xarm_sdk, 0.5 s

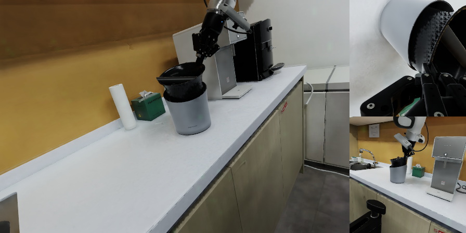R 623 -79 234, 33 47 -82, 8 85 52, 8. Camera 195 456 291, 73 -60 -34, -68 -69 -25
arm.set_servo_cartesian([623.1, -79.2, 233.6, 147.9, 13.8, 165.8])
arm.set_gripper_position(76)

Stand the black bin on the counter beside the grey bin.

arm.set_servo_cartesian([619.5, -77.2, 279.0, 147.5, 14.4, 165.7])
arm.set_gripper_position(0)
